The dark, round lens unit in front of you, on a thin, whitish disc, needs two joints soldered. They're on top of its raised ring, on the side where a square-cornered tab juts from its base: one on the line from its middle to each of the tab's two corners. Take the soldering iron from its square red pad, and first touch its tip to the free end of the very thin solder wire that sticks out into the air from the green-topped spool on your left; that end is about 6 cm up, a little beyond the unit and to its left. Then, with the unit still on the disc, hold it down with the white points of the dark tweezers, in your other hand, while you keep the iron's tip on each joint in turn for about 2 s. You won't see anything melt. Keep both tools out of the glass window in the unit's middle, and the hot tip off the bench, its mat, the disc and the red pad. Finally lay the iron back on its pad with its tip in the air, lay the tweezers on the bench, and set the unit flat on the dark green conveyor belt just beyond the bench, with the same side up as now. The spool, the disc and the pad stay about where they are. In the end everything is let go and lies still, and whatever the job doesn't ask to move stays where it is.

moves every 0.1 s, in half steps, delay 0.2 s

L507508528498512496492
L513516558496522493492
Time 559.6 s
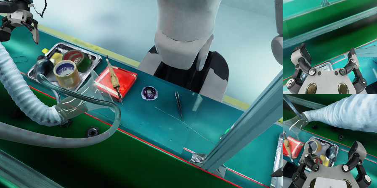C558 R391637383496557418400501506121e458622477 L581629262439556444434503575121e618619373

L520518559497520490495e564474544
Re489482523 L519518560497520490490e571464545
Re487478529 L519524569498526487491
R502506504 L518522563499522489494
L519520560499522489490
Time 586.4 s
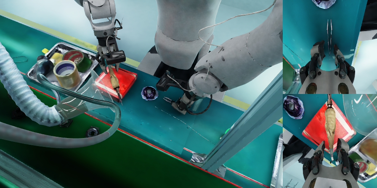C558 R468675386511590457405498469043e408578456 L535684354478597514554500584030e568550321

hold
hold
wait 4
R500486500488500495500 L498486501500498500500
R499474498479500488500 L495474503500494500500
R490472507478502487500 L485468510501488502509
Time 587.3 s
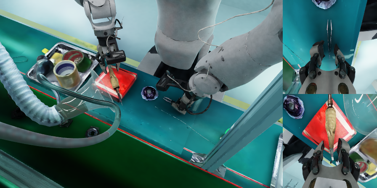C558 R468674385513588454405498469043e409577459 L535683354478597514553500585030e567550321

R484472508479502488500 L476468514502482504509
R474474511483502488500 L464474522501474502513
R468474512483502488500 L454478529503470501509
R454476512484506490500 L444484541503470501511
R447480515487506493500 L440492541502468499507e469526504
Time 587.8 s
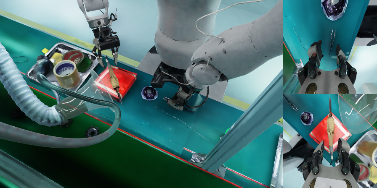C558 R466665386525574437405504468043e412568473 L527677357475596509535501594046e568548321

R446486513493506495500 L443496546504472498509e460528509
R451490509495506498500 L449498537502478499506
R459490503495506498500 L459498529502482499500
R475494499 L476500519503490501500
R477496498496504502500 L481500516503492501506e470498512
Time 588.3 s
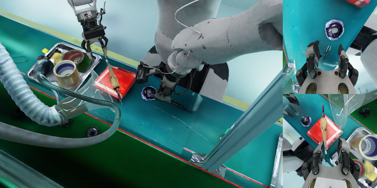C558 R456661389527568431405508471043e417561482 L514675365475597502510501599057e562553323

R479494499 L480500514499490498506e463494516
R479496502 L479498511497492499500
R481496498497502499500 L481498512500492500500
R483496497 L487500511502494499500e477494512
R486496498 L489500510502496499500e471488514
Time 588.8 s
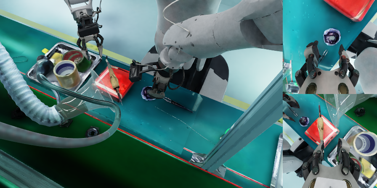C558 R453660390526566430404508473043e419559484 L509675367475597500502501600062e556554325

R486496498 L488500504500496500500
R486496498498502501500 L489500505500494500500
R486496498 L488500508e478494513
R490498498 L492500511e479490512
R492498497
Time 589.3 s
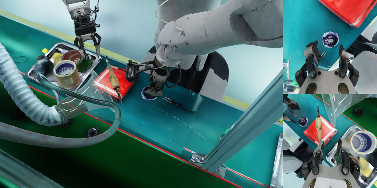C558 R450660390525566429404508473043e419558485 L506675369475597500497500600062e553554327

R494498496
R496498496e495496494
R496498496
hold
hold
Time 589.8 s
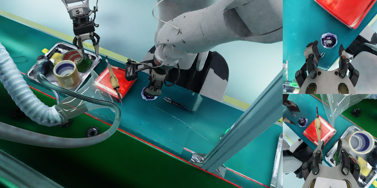C558 R450660390525566429404508473043e419558485 L506675370475597499498500600062e551553328

hold
hold
hold
hold
hold
L498512501
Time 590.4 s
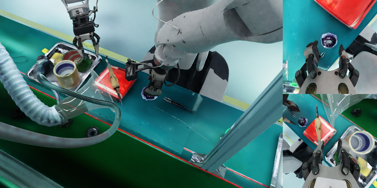C558 R449660390525566429404508473043e419558485 L506675370475597499498500600062e550553328

L496522502
L499518503
L499514503e476496514
L497514504e471494519
L497512499
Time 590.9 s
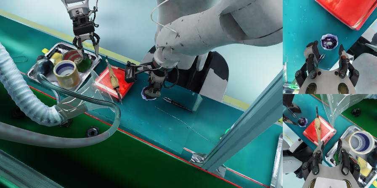C558 R449660390525566429404508474043e419558485 L505679370475597500497499600062e549555329

L500512500
L500514504
L500514504e482502513
L500512504e480498514
L502506499499500498460
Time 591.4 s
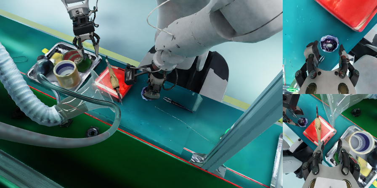C558 R449660390525566429404508474043e419558485 L505682370475597500497500600062e545556331

L502502499500500500460
L500500500500500500460
L501500502500500500462
L501500502500500500462
L501500502500500500462
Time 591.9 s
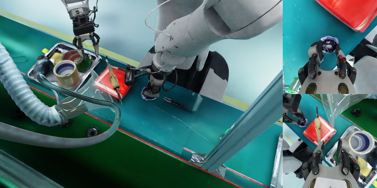C558 R449660390525566429404508474043e419558485 L505683370475597499497500600039e543555332

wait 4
L500484500500494500490
L498468496500490500490
L490454480501484502490
L488448466500478500490
L481446445500472500490e528452488
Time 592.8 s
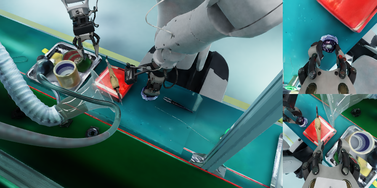C558 R449660390525566429404508474043e419558485 L505678369475597497490500600039e546552331

L474446430501468502490e530450489
L474460421498470501490
L475474423498474501490
L480480428498476501490
L481490427499476503490
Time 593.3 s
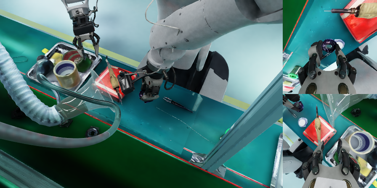C558 R449660390525566429404508474043e419558485 L500667353478597492465500594039e552544328

L482500424499478503490
L486508422500478500490
L493506450500486500490
L494510452498488501490
L492518439500486500490
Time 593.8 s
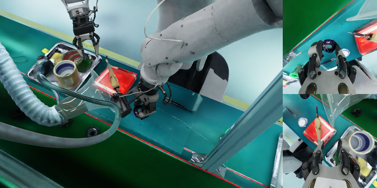C558 R449660390525566429404508474043e419558485 L496667336478597487449500586039e556544326

L491522424499482498490
L497514448499486498490
L496518451500488500490
L493524441500488500490e487516504
L496528428498484501490e483520506
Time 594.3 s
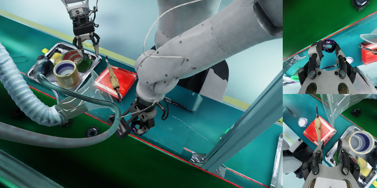C558 R449660390525566429404508474043e419558485 L494671323480597486440500580039e556548326

L494528438497488499490
L497528450499492498490
L495522462500494500490
L499514476
L498514483e482506509
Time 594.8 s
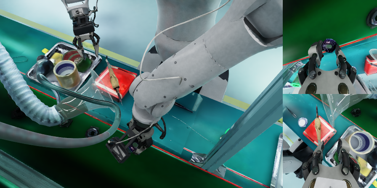C558 R449660390525566429404508474043e419558485 L493678309482597483432500573039e553554327

L499518485500498500490e477506512
L500516482
L500512487
L498512492
L498512492
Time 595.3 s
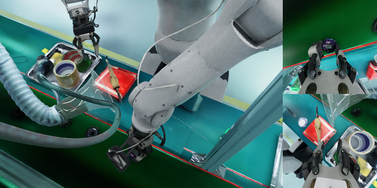C558 R449660390525566429404508474043e419558485 L493681307482597483431500572039e550556328

L499512494e481504512
L500510496e479500512
L500508491
L500502491498500501524
L500500496500500500524
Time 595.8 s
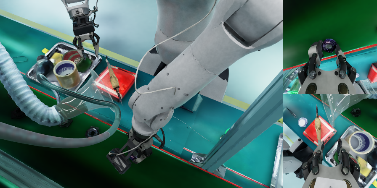C558 R449660390525566429404508474043e419558485 L492684306482597483431500572039e548558329

L499500498500500500520
L498500496500500500505
hold
hold
hold
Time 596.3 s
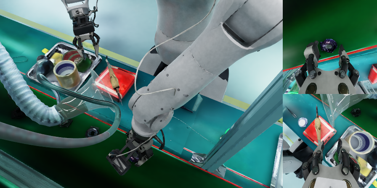C558 R449660390525566429404508474043e419558485 L492684305482597483431500572062e548558329

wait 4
L503484501
L504468503
L510454511494500505500
L514450520491500509500
L524450539490502512500
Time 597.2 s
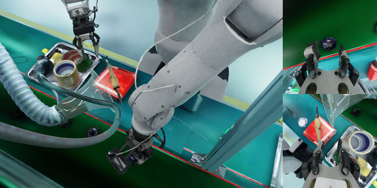C558 R449660390525566429404508474043e419558485 L493679306480596481431501573062e549553329

L529446544487504515500e527438496
L537446556487504515500e531444496
L540446554484504517500
L525468537492502511500
L510490515
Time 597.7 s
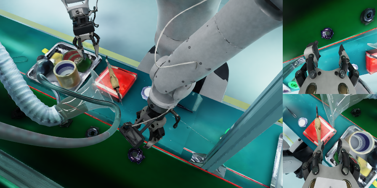C558 R449660390525566429404508474043e419558485 L500666317467589469433501575062e555541327

L499496498
hold
hold
hold
hold
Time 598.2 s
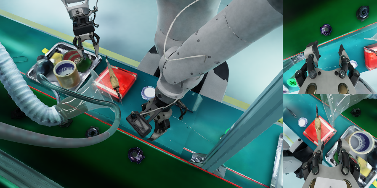C558 R449660390525566429404508474043e419558485 L502665319466589469433500575062e558539327

hold
hold
hold
hold
hold
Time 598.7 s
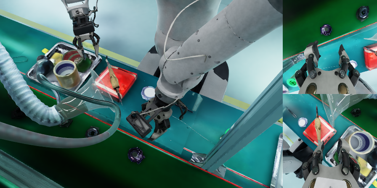C558 R449660390525566429404508474043e419558485 L502665319466589469433500575062e558539327

hold
hold
hold
hold
hold
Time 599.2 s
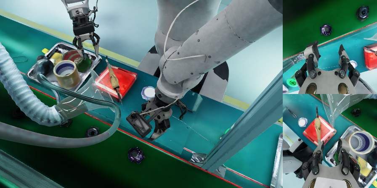C558 R449660390525566429404508474043e419558485 L502665319466589469433500575062e558538327

done
